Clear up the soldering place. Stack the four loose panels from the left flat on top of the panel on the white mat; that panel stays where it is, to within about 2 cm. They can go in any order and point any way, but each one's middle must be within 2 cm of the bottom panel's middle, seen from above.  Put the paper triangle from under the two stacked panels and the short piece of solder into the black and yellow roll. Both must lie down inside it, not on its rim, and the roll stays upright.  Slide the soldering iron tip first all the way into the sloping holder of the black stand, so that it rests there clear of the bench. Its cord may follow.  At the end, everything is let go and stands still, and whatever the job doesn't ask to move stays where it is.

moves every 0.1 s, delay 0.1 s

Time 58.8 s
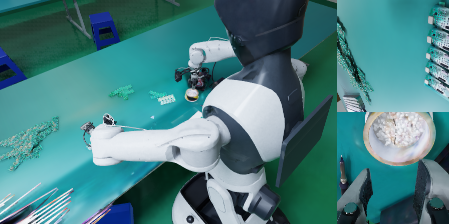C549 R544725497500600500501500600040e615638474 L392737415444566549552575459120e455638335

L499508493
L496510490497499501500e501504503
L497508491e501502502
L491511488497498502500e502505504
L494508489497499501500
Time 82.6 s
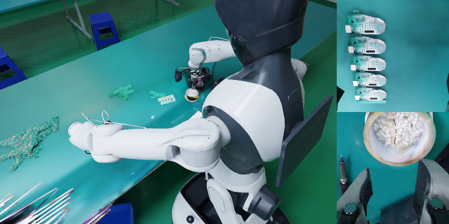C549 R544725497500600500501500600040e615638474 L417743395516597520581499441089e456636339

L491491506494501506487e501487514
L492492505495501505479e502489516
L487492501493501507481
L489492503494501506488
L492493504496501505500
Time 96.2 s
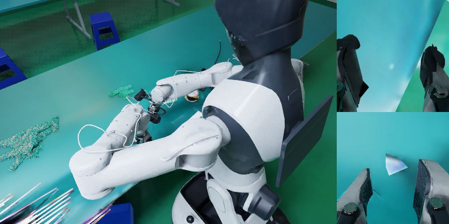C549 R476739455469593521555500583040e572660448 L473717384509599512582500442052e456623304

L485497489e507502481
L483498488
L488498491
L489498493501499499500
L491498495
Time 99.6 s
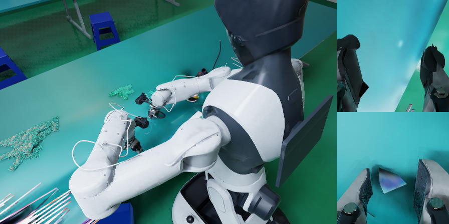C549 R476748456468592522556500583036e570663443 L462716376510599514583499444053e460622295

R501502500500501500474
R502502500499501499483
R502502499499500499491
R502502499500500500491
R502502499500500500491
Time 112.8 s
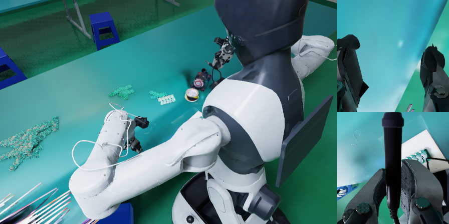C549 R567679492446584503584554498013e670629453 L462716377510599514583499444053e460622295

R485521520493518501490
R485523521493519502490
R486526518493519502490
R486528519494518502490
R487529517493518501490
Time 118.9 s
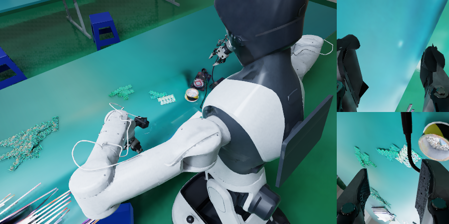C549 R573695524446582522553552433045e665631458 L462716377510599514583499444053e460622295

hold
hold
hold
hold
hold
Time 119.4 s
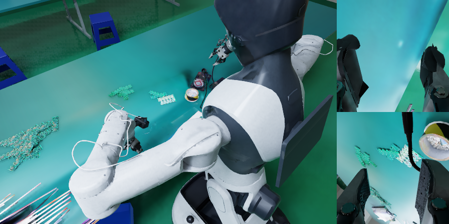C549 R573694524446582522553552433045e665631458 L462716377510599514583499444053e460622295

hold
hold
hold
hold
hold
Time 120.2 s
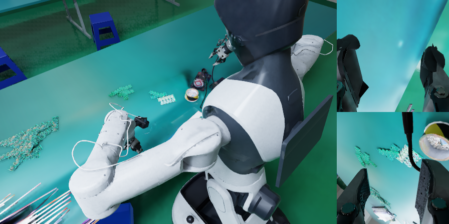C549 R573694524446582522553552433045e665631458 L462716377510599514583499444053e460622295

done
